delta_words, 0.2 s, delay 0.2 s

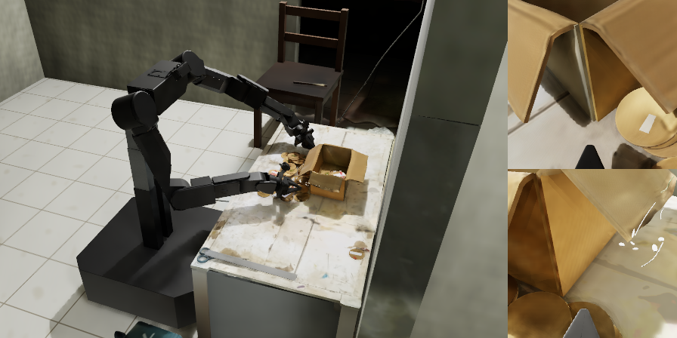R 182 1161 1557, 95 29 12, 13 0 -99, 0. L 282 1168 1867, 56 31 -77, -83 18 -54, 0. Camera 1210, 0 56 83, 100 0 0

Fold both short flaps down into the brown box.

R right 50 down 3 away 5 cw 1 L right 39 down 9 near 32 tipaway 0
